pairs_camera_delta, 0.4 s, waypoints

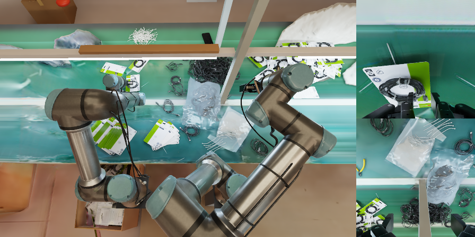R 325 -122 793, 2 -4 100, -100 0 2, 87. L -366 -248 1300, 1 -14 99, -100 0 1, 31. Camera 1089, -1 -46 -89

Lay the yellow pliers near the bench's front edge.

R: grip=+1 | L: position x=+0 y=+3 z=-26 grip=+41
